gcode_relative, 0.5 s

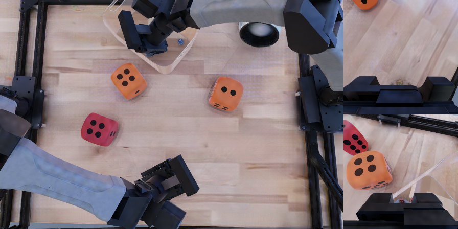R 167 70 18, -18 60 -78, 96 28 0, 11. L -229 44 19, 19 -37 -91, -89 -46 1, 44. Camera -118 1 695, 12 1 -99, -3 -100 -1

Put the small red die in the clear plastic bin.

T1 G91 G1 X0.0 Y0.0 Z0.0 A0.0 B0.0 C0.0 S25.9
T2 G91 G1 X-0.4 Y-0.2 Z-0.7 A-0.1 B-0.2 C-0.5 S38.6
